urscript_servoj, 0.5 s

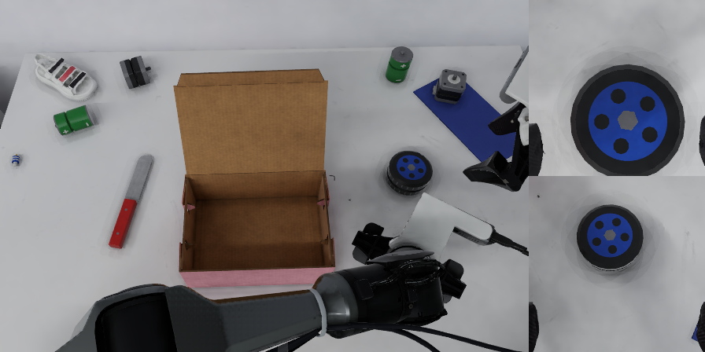R joints -17 96 -69 35 63 -88, 359 -293 150, 31 41 -86, 82 -57 2, 83. L joints -72 128 -103 26 48 -58, 236 -184 60, 44 -24 -87, -49 -87 0, 83. Camera 5 1 706, 49 2 -87, 1 -100 -2
servoj([-0.2908, 1.6706, -1.2087, 0.6100, 1.0934, -1.5418]) # right
rq_move(16) # right
servoj([-1.2607, 2.2280, -1.7939, 0.4566, 0.8453, -1.0052]) # left
rq_move(15) # left

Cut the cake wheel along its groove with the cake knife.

servoj([-0.3613, 1.3947, -0.9757, 0.5878, 1.1340, -1.4970]) # right
rq_move(14) # right
servoj([-1.1906, 1.9257, -1.4522, 0.3577, 0.6448, -0.8425]) # left
